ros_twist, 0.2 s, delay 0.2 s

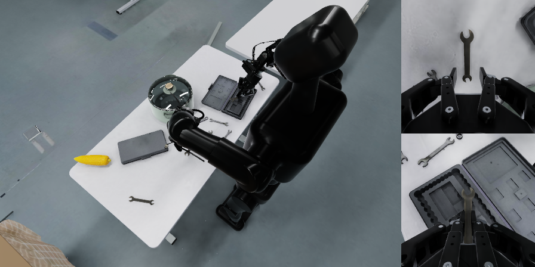R 362 -282 58, 21 49 -85, 92 -38 1, 12. L 372 114 58, 5 -13 -99, 96 26 1, 43. Camera -53 507 1113, 34 -37 -86, -75 -66 -1

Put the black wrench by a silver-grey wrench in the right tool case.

right_twist: {linear: {x: -0.002, y: -0.004, z: -0.006}, angular: {x: 0.02, y: 0.00, z: 0.00}}
right_gripper: {position: 0.025}
left_twist: {linear: {x: 0.003, y: 0.001, z: 0.002}, angular: {x: 0.01, y: -0.01, z: -0.01}}
left_gripper: {position: 0.044}
